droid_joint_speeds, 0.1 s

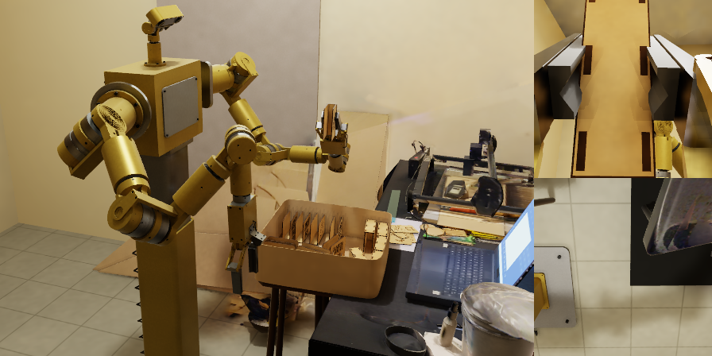R joints -47 40 87 -100 57 135 28, 439 -464 146, 3 1 -100, 1 -100 -1, 91. L joints 46 92 -100 -53 -123 74 96, 498 96 442, 10 -72 68, -99 -12 2, 28. Camera 936 -1677 903, -32 88 -34, 94 34 0

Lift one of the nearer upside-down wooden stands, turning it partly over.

[0.00, 0.00, 0.00, 0.00, 0.00, 0.00, 0.00, 0.00, -0.14, 0.29, -0.31, 0.32, -0.26, 0.35, 0.36, 0.80]
